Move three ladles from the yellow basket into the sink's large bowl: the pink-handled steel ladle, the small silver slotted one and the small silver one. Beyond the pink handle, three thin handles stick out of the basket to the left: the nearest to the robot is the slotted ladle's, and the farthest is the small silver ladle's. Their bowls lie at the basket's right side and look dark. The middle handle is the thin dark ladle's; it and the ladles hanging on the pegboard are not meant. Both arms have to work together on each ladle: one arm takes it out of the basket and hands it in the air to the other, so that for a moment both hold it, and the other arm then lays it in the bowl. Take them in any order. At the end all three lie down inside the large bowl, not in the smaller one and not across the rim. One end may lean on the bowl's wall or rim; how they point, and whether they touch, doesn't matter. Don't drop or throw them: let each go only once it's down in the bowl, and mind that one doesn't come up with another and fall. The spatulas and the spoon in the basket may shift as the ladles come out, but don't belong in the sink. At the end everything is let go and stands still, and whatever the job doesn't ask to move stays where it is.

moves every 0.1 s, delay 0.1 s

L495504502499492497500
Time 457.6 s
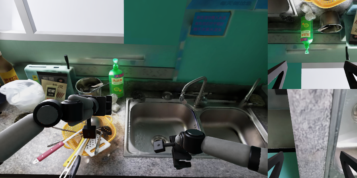C540 R553684351501600504500496600089e605599291 L468623375499562579400499499089e402617286

R498500500 L490510504498484494500
R498500500 L484518506497473490493
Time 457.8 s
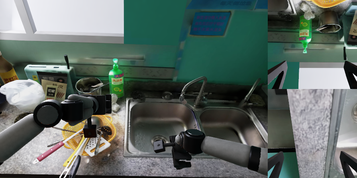C540 R553684351501600504500496600089e605599291 L467623376495562579400502492089e402618285

L481524506495467488493
L480526506494464487492
